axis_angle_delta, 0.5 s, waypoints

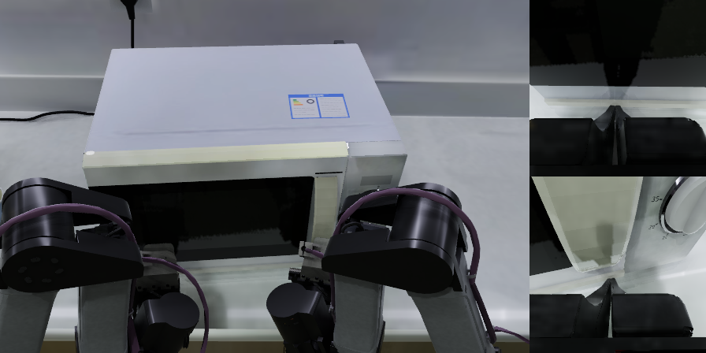R 251 -125 22, 98 -21 -7, -21 -98 4, 0. L 233 150 17, 98 14 -11, 14 -99 -5, 0. Camera -255 -13 714, 73 -2 -68, -1 -100 2

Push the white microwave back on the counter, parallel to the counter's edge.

right position: -0.4 0.0 -1.6; rotation: -0.79 0.39 0.46 4.6
left position: 0.5 -0.7 0.6; rotation: -0.91 -0.29 0.29 3.3
